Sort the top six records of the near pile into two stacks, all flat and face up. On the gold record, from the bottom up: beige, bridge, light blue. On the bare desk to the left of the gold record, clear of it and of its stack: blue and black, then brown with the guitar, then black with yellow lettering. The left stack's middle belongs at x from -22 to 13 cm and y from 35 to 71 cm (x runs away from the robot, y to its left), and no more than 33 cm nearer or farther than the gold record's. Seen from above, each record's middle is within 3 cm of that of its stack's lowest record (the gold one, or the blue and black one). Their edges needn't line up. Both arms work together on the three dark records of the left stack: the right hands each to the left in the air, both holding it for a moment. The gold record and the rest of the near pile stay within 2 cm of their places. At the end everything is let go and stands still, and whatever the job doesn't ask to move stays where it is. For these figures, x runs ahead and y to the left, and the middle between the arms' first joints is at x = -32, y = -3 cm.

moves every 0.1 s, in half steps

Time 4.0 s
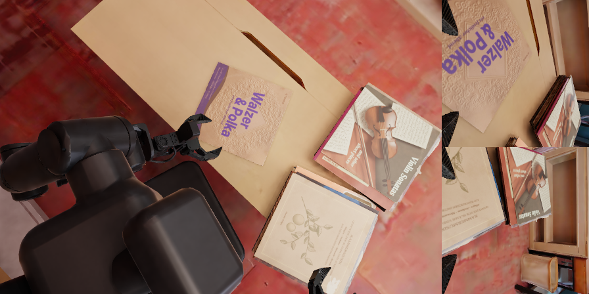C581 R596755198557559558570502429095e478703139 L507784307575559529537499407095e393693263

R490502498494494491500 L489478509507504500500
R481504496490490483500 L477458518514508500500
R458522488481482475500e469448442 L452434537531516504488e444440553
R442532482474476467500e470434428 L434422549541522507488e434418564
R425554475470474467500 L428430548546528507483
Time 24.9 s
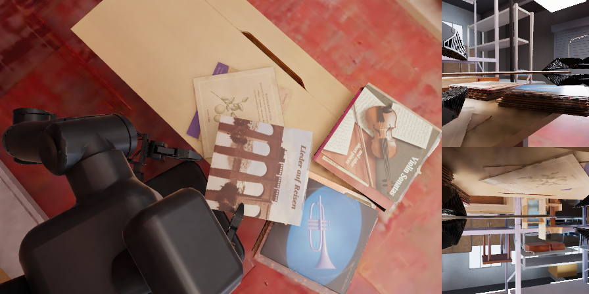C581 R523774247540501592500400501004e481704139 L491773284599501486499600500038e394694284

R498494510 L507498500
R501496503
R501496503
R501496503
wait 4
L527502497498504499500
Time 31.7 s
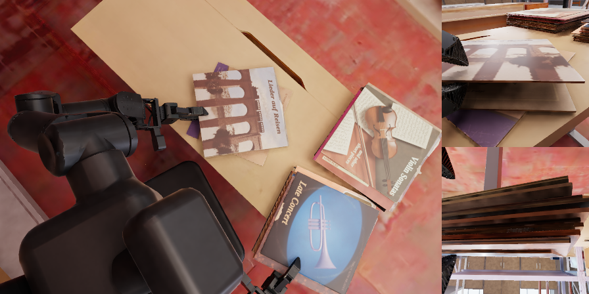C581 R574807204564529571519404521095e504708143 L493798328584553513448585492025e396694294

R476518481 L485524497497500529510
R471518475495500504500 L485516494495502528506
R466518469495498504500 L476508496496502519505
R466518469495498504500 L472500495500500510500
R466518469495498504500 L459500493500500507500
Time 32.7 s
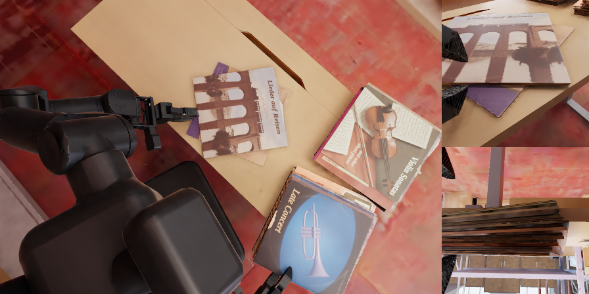C581 R567807196564528571518404521095e501707139 L483800326574566512434575490034e391687294

R464518468495498507500 L497504498
R464518468495500507500 L497504498
R464518468494500505500 L497502498
R466518469495500504500 L497502498
R466518469495498504500
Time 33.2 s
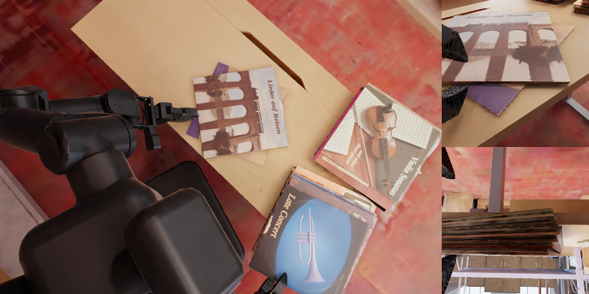C581 R563807191564528571518404521095e499706137 L483800326573567511434574490034e390687294

R467518470494498505500
R470518477495498507500
R477512484495498507500
R482508490495500504500
R486502493
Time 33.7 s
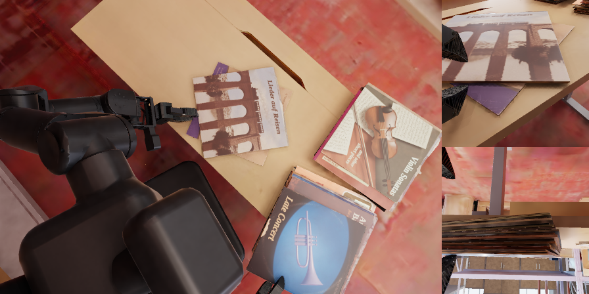C581 R561807189564529571519404522095e498705136 L483800326573567511434574490034e390687294

R488498496
R493492500
R498492499
R501496498
hold
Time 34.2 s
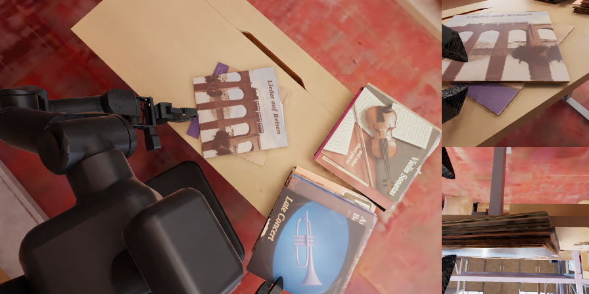C581 R559806188563531571520405524095e497703133 L483800326573567511434574490034e390687294

hold
hold
R496484495502500501480 L496490499501500496500
R491470489503500499480 L491478499501502491500
R487466486505498496463 L482462495502502487500
R490472490506500495472 L477450491501504484500
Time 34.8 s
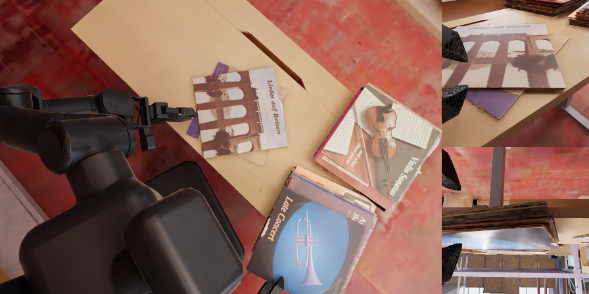C581 R558801187564528572518404521067e495700129 L481794325579561511440579491034e388684294

R496474495507500493463 L472452481501506481500
R497474498507500493474 L473454479502506480500
R498474499507500493464 L474462470501504481500
R497474501507500493474 L477466470501506481500
R499474502507500493468 L481470465501506481505
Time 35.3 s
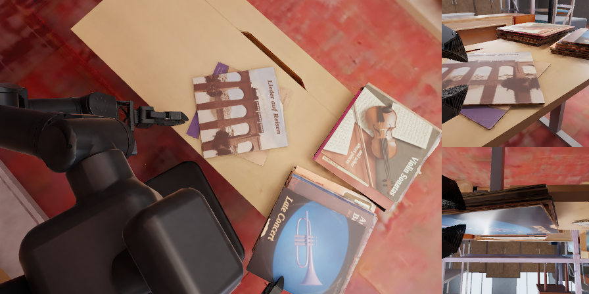C581 R558794186566519573512402514017e493699128 L476783318589544506456590496034e384678293

R499472502506498495478 L482474463501506481505
R495460507507498493489 L487478459499506480500
R489452509507498493493 L491482457499506480500
R465442539510494492495 L497484454499508480500
R444438563513490492500 L500484454499508480500
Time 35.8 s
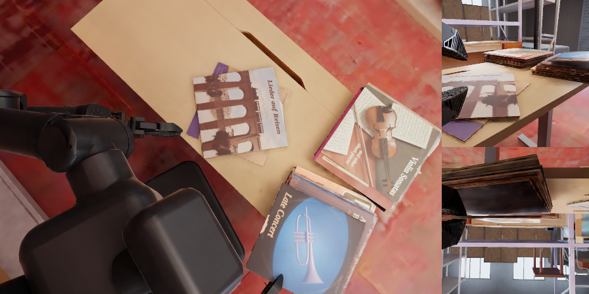C581 R554782191564509576505400507004e490696125 L473776306596527499473596498038e384680290

R434446585513488492500 L507486454501506481500
R432460594509488494500 L511490449501506481500
R432474601507488497498 L519492448500508478500
R434478603507486497498 L524494451499508480500
R437482605506486499498 L534494455500506483500
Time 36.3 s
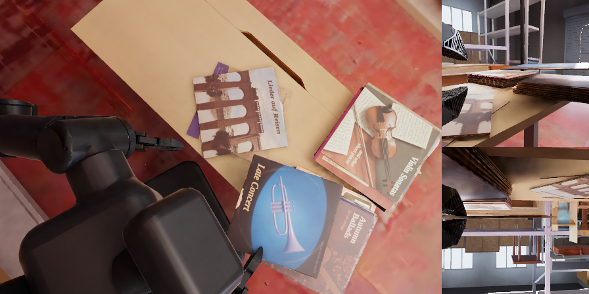C581 R537775215555503583501400503004e483696128 L477774292599510492490600500038e387686287

R443484607506486499498 L540496457500506483500
R448486610506484499498 L548498463500504486500
R453488613506484499498 L555500470500504490500
R465486603504486498498 L551498479500502493500
R471490592504488498498 L547498489
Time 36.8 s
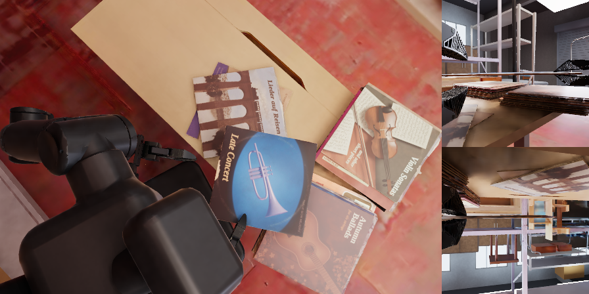C581 R525774240543502590500400502004e481702135 L487774284599501488499600500038e392693284

R483490566504490498498 L536498493
R490492549503492499498 L528494498
R496494524 L514496500
R496494512 L507496500
R498496506 L504498501
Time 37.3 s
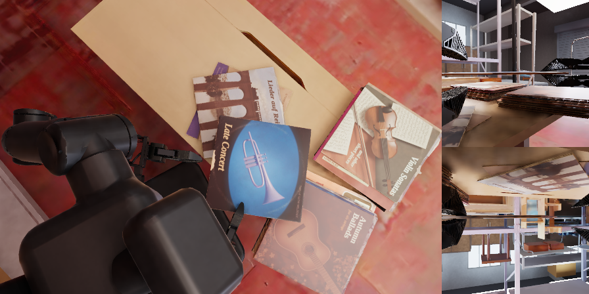C581 R523774248540501592500400501004e482704139 L491773283599501488499600500038e394694283

R497496505 L503498502
R497494505 L503498502
R497494505 L503498502
R499494504 L503498502
R501496503
R501496503
hold
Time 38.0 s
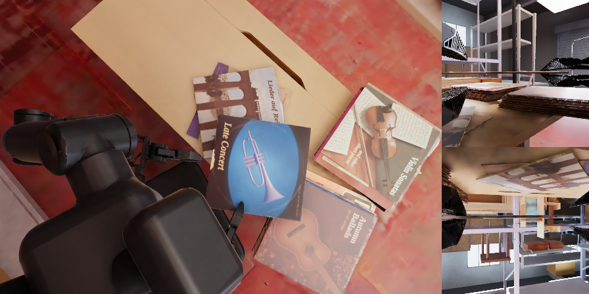C581 R523773248539500592500400500004e482704139 L492773283599500488500600500038e394695283

hold
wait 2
L528500498500502500500
L556502493500504500500
L565498491499504497486
L556498490499502497486
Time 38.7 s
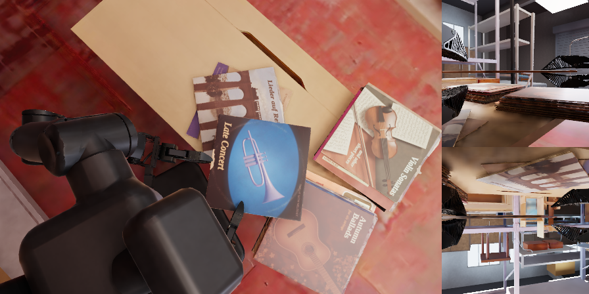C581 R523773248539500592500400500004e482704139 L502773282599500487500600500032e397697284

L537498492500502500475
L523498494500502500482
L509500497500500500478
L502502497500500500485
L498502496499500502493
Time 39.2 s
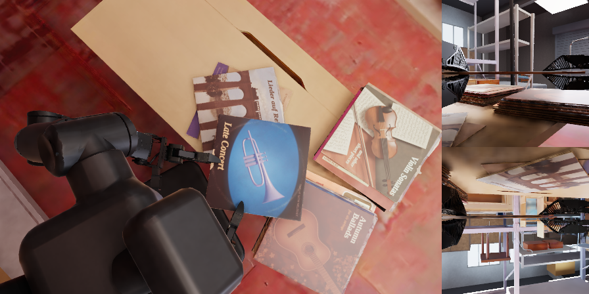C581 R523773248539500592500400500004e482704139 L506773282599500486500600500004e399699283

L498502496
L498502496
L498502496
L498502496
L498502496
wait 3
R499500497500500500518
R498500496500500500517
R485500465500500500532 L485500521500496500497
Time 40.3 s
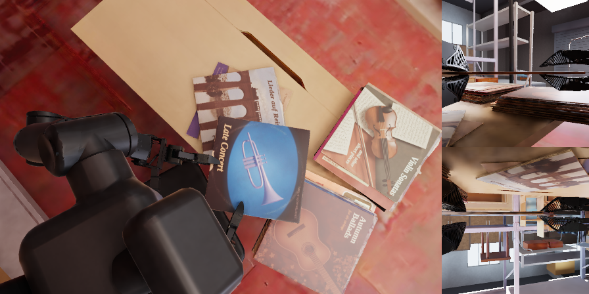C581 R523772248539499592500400499018e482703138 L505774281599501486499600499004e398698283

R471504433500500500524 L472498551500490500497
R489510410494510501518 L448498586501482503497
R514508403492518504509 L431496603499476504497
R530502404492518504508 L421496611498470506497
R538506407492514504506 L419496609498466506497
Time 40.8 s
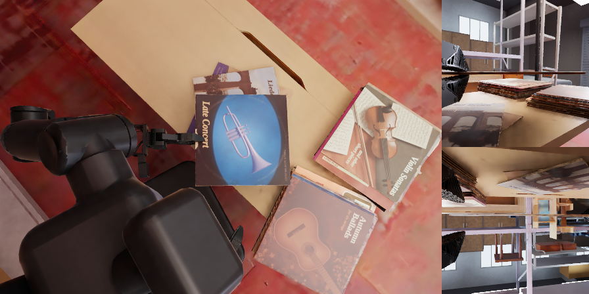C581 R524772228548502588501400502042e479696129 L490773303600504506496600496004e393693285

R547508408492512504509 L418496608498466506497
R547512411491512506507 L418496608500464507497
R549516412489512505511 L416496610499462509497
R548520414489512505508 L416496607497462508497
R549526415488510506513 L419494607498462506497
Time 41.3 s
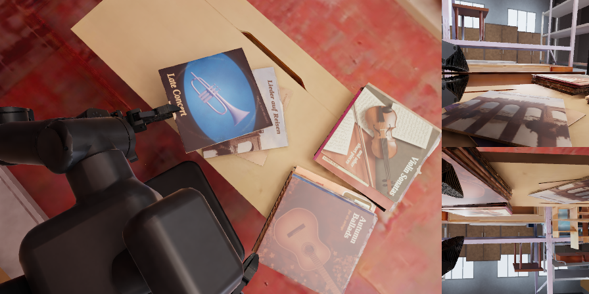C581 R536775207557510582506401508056e482691122 L469773329592512537491599491004e387686283

R550532418488510506510 L416496607499460509497
R550542420488510506515 L414498606499458509497
R550550425487510508511 L416498607500458507497
R553558434487508508516 L419500607500460507497
R554564443487508508512 L416502607500460507497
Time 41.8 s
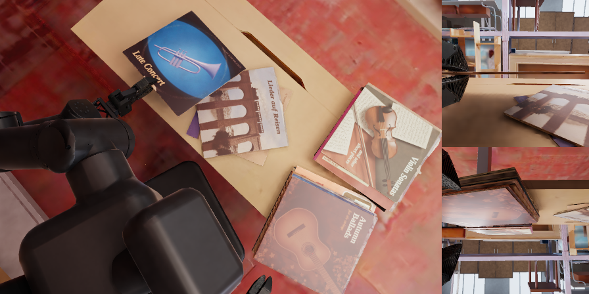C581 R548786190562522575515402516076e487691121 L448775355572521567487598483004e385684279

R555574460488506506517 L416506607498460506497
R554580474488506506512 L418512608498460506497
R550568501491504506512 L434516595501468506497
R546556517493504503507 L447520583502476504497
R536534522 L468520560502484501497
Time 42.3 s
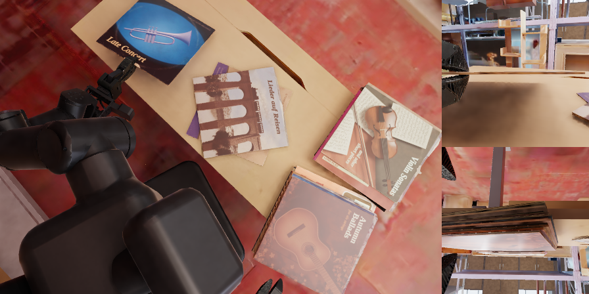C581 R559802188563530571520405523094e495700129 L430781376549527583486596477004e388688281

R525518520 L481516545503492499497
R513508509 L493508524
R506506499 L499498516
R499506494 L503492509
R499506494 L502492508
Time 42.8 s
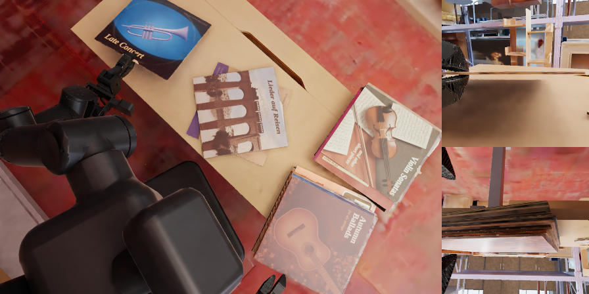C581 R561803191563530571520405523094e496702131 L428783380548527584487596477004e391691284

R499504494 L502492508
R501504496 L500494507
R501502496 L500494507
R501502496 L501496506
L499498504
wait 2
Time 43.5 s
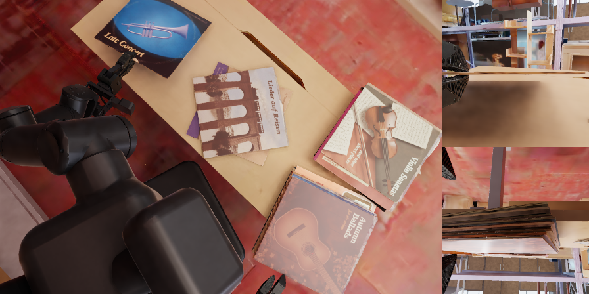C581 R561804190563530571520405523094e496702131 L428783381548526584487597477004e391691284

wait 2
R520506521 L500516500
R539514542 L500532500
R532504542 L504528498
R529504539 L504522498
R529510539 L504524498
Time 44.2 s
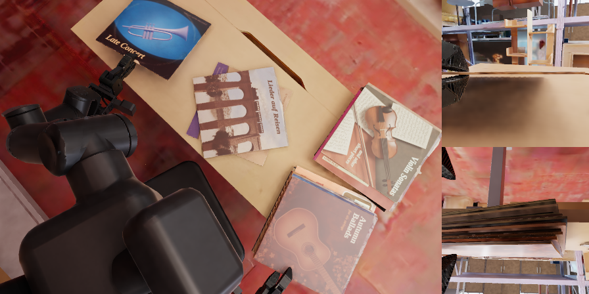C581 R567806196564531570520405524094e499705136 L428787381547525584488597478004e395695286

R527510535 L501536496488500506514
R514510522 L502542494479500512509
R502512511 L498540492474502516516
R500512507 L494540491471500517511
R491514499 L494534491473500515515
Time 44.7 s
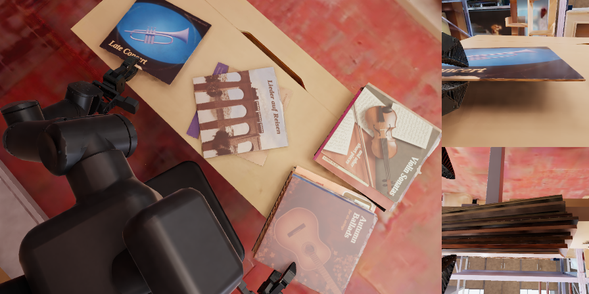C581 R571808200564529571519404522095e503708141 L428797380543545578478589461019e394693288

R484518491 L494532488473502515510
R477518484 L491524484474502516510
R470518477495498507500 L490516483474500516506
R466518472495498507500 L485508475483500510505
R463518469495498504500 L485500473492502504500
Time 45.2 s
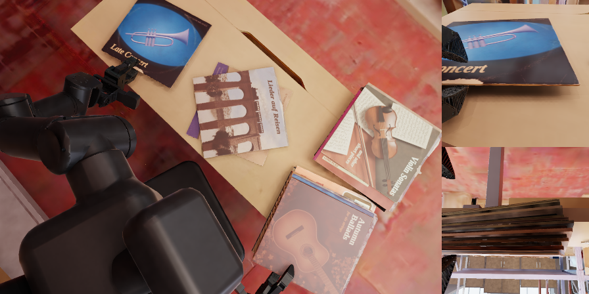C581 R569808198564528572518404521095e503708141 L426802377537565566468576443033e389687289

R464518468495498504500 L476502461495500504500
R466518469494498505500 L474498457
R472518478494498505500 L481500467
R470518477495500504500 L488504482
R466518472495500504500 L495504494
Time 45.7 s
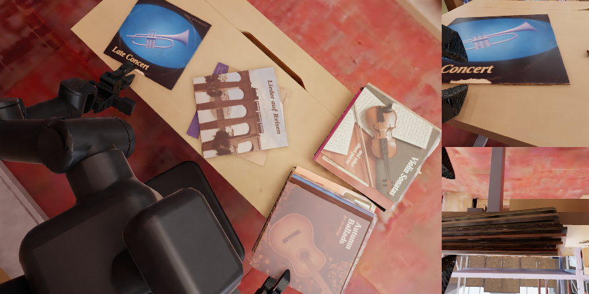C581 R565808194564528571518404521095e502707140 L423802372536566566468575442033e386684286

R464518471494500505500 L495504494
R466518472494498505500 L495504494
R471518475495498507500 L495504494
R476512481497498505500 L498504496
R480506486495500504500 L498502496
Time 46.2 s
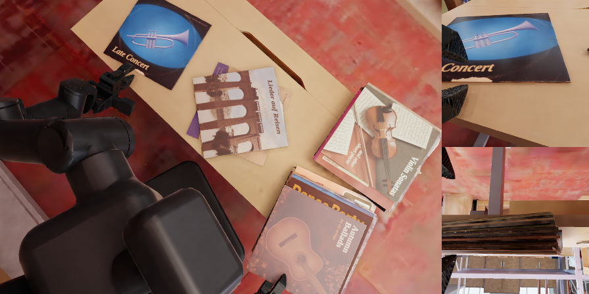C581 R562808190564529571519404521095e500706138 L423802371536566565467575442033e386684286

R484500491495500504500
R486496495
R492492497
R498492499
R502496501
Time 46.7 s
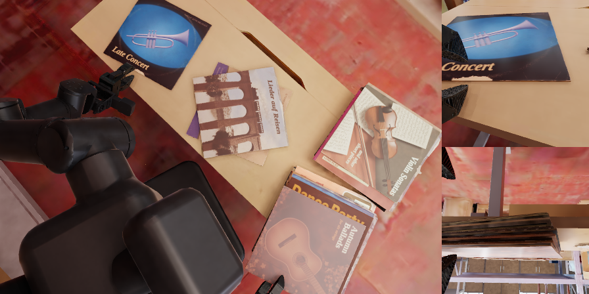C581 R560807189563531571521405523095e498704134 L422802371536567565467575442033e386684286

hold
hold
hold
R491484492501500498481 L500482490503506495500
R480468479502500497481 L496464481508510491500
R480468476505500496464 L497448459514518487500
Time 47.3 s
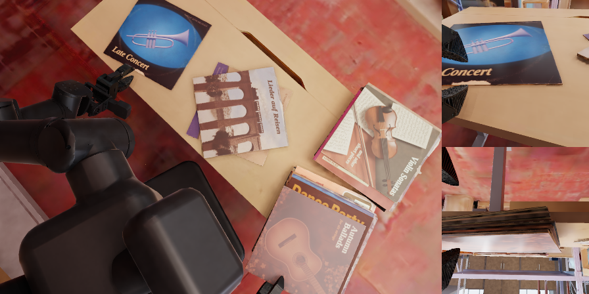C581 R559804188564530571519405523083e496702131 L423798369541563566468577445033e384682285

R486470485505500496472 L508438442517526483500
R495472497506500495463 L514446427514528483500
R497472498507500493474 L522456423513530485500
R498474499507500493463 L533464421511532484505
R498474499508498491474 L537470421510532482505
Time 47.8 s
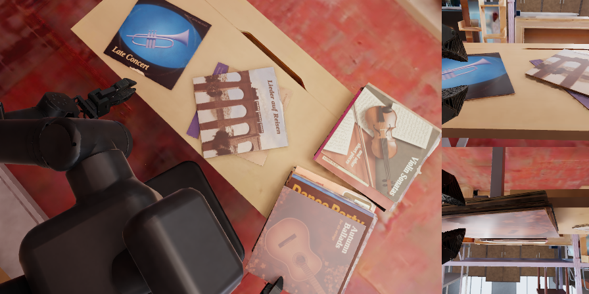C581 R557796186565521573514402516027e494699128 L431783349570543557471590468036e380675283

R500474500507498493468 L544474419510532482500
R500476500506500495479 L548478417509532484500
R496458509510500492489 L556482419507532483500
R490450510510498492493 L560482420507532483500
R467440538510494492495 L565484421507532483500
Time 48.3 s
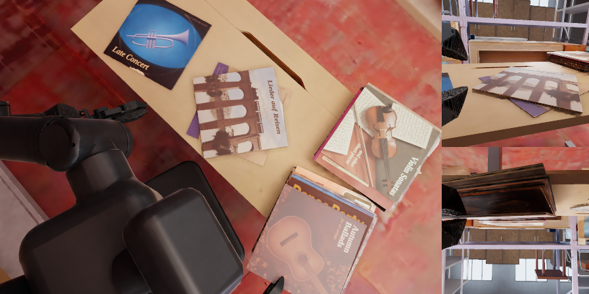C581 R557786188565511575506401509004e492697126 L445777327589527536478596483038e381677284

R447436563510490492500 L566486422507530483500
R432444587512488494500 L568488426507530483500
R432458594511488495500 L570488424507530483500
R432470601509486497498 L573490429506528485500
R435476604507486497498 L576492429506528485500
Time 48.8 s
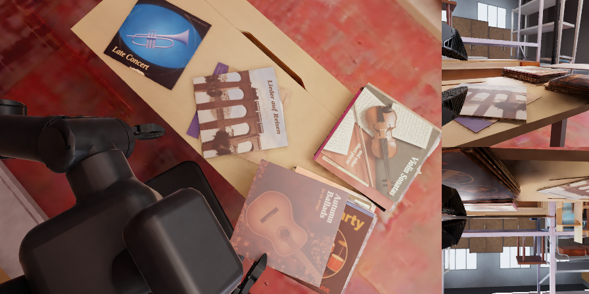C581 R541776210557503582501400503004e485696126 L461775306599512511488599493038e385683286

R440480607504486498498 L578490433506526485500
R444480609506486499498 L582492435505526486500
R448484610506486499498 L587494438505524489500
R453486613504484498498 L590494443505522489500
R463486603504486498498 L581492457502516490500
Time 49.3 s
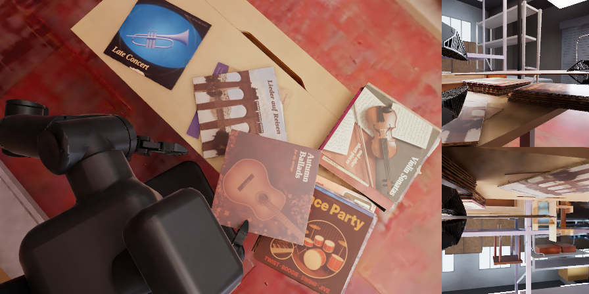C581 R526775236545503589501400502004e482700134 L481774289599503489497600499038e391690288

R473486591504488498498 L575494469501510491500
R485490567504490498498 L556496483501506496500
R490490549504492498498 L543496491
R495494525 L521498498
R496494512 L510498500
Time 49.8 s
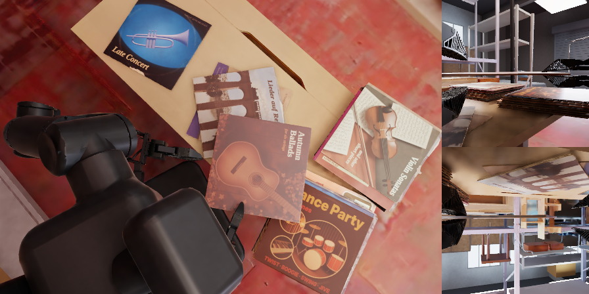C581 R523774248540501592500400501004e483704139 L492773285599500486500600499038e394694288

R497496505
R497494505
R497492505
R498492506
R499494504
R499496502
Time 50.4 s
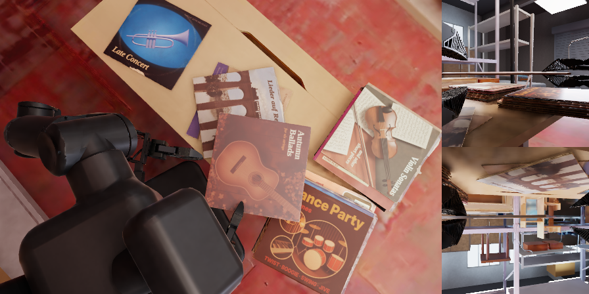C581 R523774248540501592500400501004e483704139 L492773285599500486500600500038e395694288

hold
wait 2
L528500495
L554502489501504498500
L564496488501504496486
L558496494499500497486
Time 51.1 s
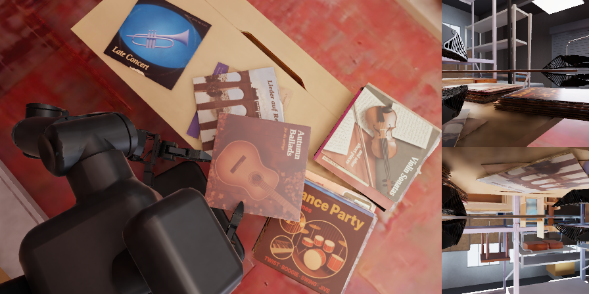C581 R523773248539500592499400501004e483704139 L501774283599500484500600500032e398697288

L538496495498500499475
L524496497498500499482
L512498501500500500478
L506498499500500500486
L502498501500500500493
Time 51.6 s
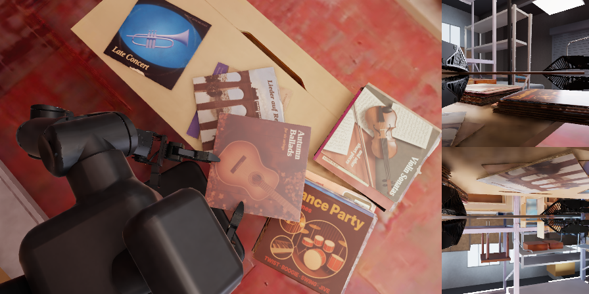C581 R523773248540501592499400501004e483704139 L506773283599499484501600499004e400699287

hold
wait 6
R498500499500500500517
R498500496500500500518
R485502465499500502532 L485500521500494500497
R475506434499502502524 L470498543500490500497
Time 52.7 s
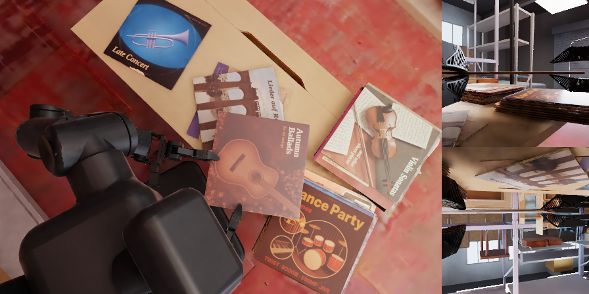C581 R521771245539498592499400498028e482703137 L504774285599500487500600499004e399698287

R492512409495510504518 L445498576501482503497
R516510404491518503508 L428496596499476504497
R534508405491518503508 L418496604498472506497
R541510406491516506506 L418496601497470508497
R549514408489514505510 L418496601497466508497
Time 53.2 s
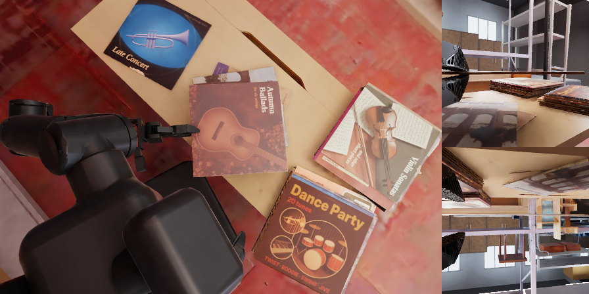C581 R526772223550503587503400502045e480695127 L486773310599505511495600496004e392691288

R550516410489512505507 L418494601497466508497
R552520412489512505511 L417494598497464508497
R553524413489512505508 L417496598497462508497
R554530416488512506513 L417496598497462508497
R554538416485512507509 L417494598497462508497
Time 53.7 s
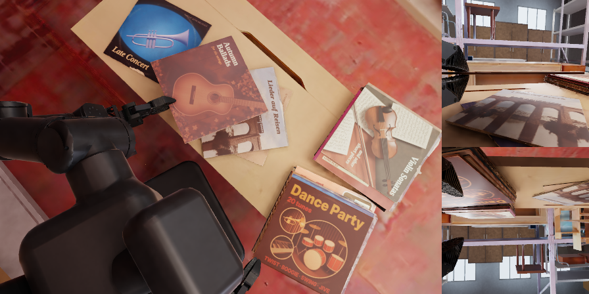C581 R538776203558511581508401508060e483690121 L465773337589514543489599489004e386684285

R553546420485512507514 L416496600498460506497
R554554423485510507511 L417498598498460506497
R556562434485510507517 L417502598497460508497
R558570441485510507512 L418502601499460509497
R556578458487508508517 L419506599499460509497
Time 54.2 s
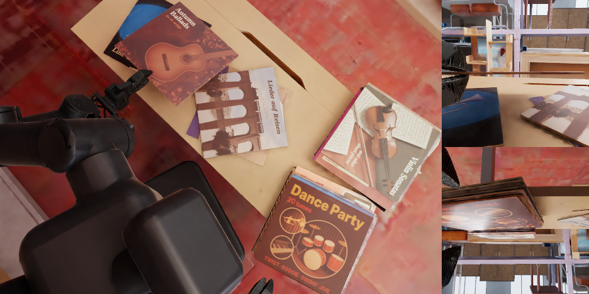C581 R549790188562524575516403518080e489693122 L443775362566523572487597481004e384683282

R555584473487506508512 L420510601498462506497
R552572499489504505512 L436516589499470504497
R550558515492504504507 L448520578502476504497
R538536522495502504500 L470520554502486501497
R531520519 L484518537503494499497
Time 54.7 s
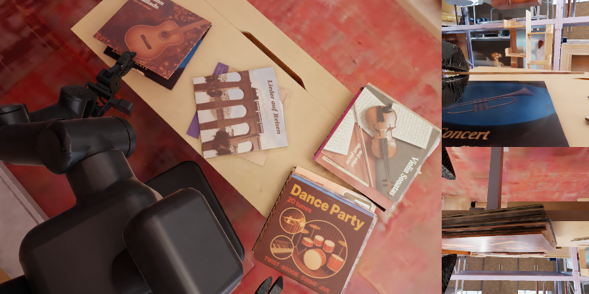C581 R559803190562530572520405523094e496701131 L428781380548527584487596477004e388688284

R517512507 L497510518
R507508497 L503502507
R503508492 L505496503
R503508492 L505494503
R503506492 L505494503
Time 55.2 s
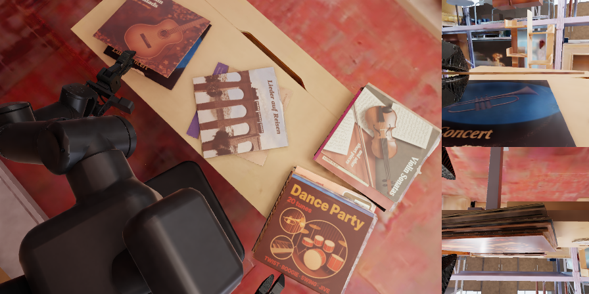C581 R560804191562530572520405523094e497702132 L428782382547526584487597477004e390690286

R505506493 L503496502
R503504495 L502498501
R503502495 L502498501
R503502495
hold
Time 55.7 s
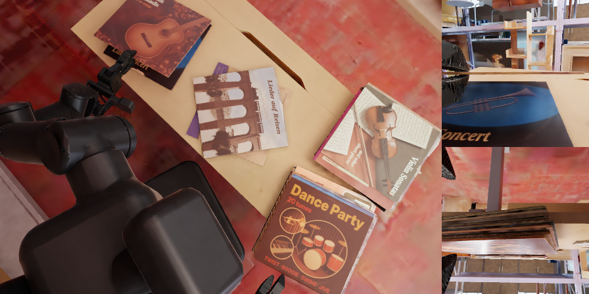C581 R560805190562531572521405524094e497702132 L428782382548525584488597478004e390690286

hold
hold
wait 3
R518506523 L498516499
R537510545 L498532499
R530506545 L503528499
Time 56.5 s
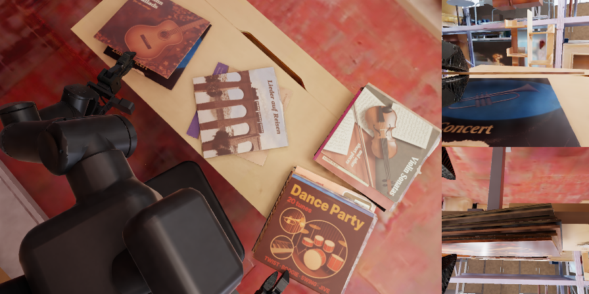C581 R564806193563532571521405524094e499704134 L427785382547526584487597478004e392692287

R524506539 L506522502
R524514539 L506524502
R523512533 L504534498488500506514
R512512521 L502540497478500511509
R499514509 L497538493474500513516
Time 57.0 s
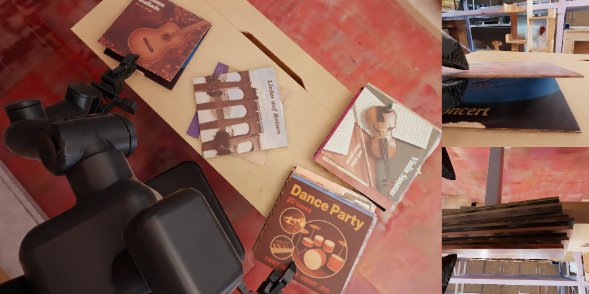C581 R570809200563531571520405524094e503707140 L428793382545537581482593468013e394693289

R495514507 L496538492474500516511
R488516499 L497534491474502516515
R482518490 L495532489473500515510
R475516483 L492522487474500513510
R468516476 L493516485474502513506
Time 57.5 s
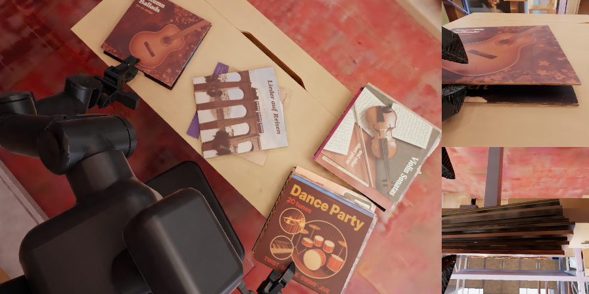C581 R570809200564528572519404521095e504708143 L427802379539562569470579446030e390687291

R464516471 L488506479483502510505
R464516471 L485498475494500505500
R464516471 L477500462
R466518469 L477498460
R473516476 L483500471
